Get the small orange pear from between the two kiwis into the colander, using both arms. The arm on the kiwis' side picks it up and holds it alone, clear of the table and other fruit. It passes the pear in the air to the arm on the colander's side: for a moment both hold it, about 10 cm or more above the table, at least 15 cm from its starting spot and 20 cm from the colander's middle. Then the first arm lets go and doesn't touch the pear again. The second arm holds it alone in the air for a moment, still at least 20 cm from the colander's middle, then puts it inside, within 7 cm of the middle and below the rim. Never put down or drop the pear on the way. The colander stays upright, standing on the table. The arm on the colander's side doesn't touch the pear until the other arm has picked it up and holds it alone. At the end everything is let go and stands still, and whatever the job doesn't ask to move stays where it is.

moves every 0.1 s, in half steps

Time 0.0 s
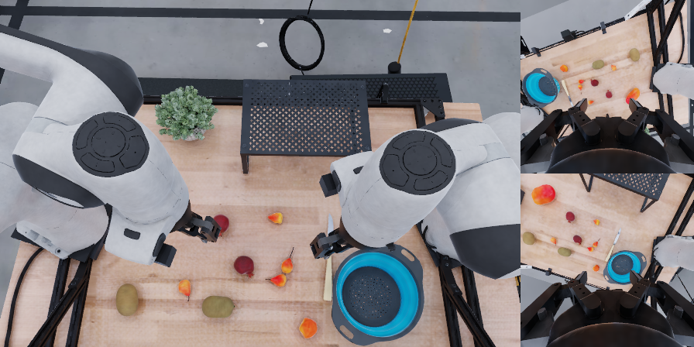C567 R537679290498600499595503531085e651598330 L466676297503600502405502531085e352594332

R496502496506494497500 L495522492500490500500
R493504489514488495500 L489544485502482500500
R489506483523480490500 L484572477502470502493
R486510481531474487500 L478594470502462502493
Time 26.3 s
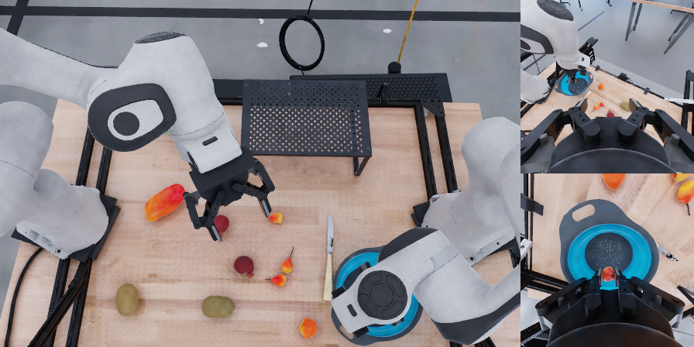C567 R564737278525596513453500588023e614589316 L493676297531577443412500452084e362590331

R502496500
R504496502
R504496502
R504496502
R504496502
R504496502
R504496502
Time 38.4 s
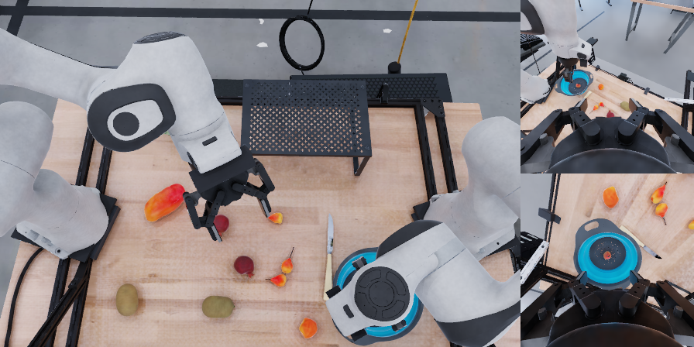C567 R559722276524596512452500588085e623589323 L493676297531577444412500452084e362590331

done
